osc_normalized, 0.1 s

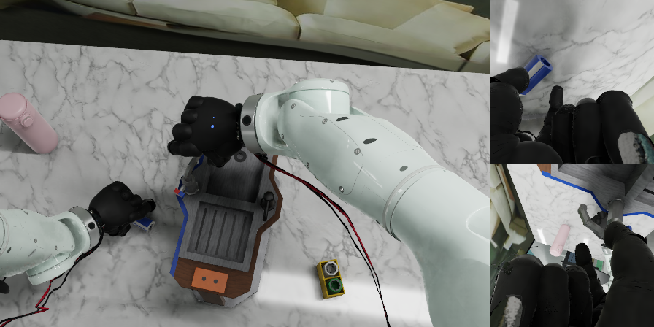R 460 68 355, -34 20 -92, -44 -90 -4, 33, tips 11 -127 190, 10 -167 187, -10 -138 116, 10 -132 107, 20 -121 92. L 424 236 42, -8 -16 -98, 89 -45 0, 39, tips -8 130 194, -4 179 198, -10 135 108, 3 134 100, 19 124 93. Camera 168 -31 1122, 34 3 -94, 8 -100 0

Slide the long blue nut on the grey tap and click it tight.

[-0.001, 0.014, -0.012, -0.031, -0.016, 0.029, 0.22, 0.000, 0.000, 0.000, 0.000, 0.000, 0.000, 0.000, 0.000, 0.000, 0.000, 0.000, 0.000, 0.000, 0.000, 0.000, -0.001, 0.002, -0.001, 0.000, 0.000, 0.000, 0.15, 0.000, 0.000, 0.000, 0.000, 0.000, 0.000, 0.000, 0.000, 0.000, 0.000, 0.000, 0.000, 0.000, 0.000, 0.000]
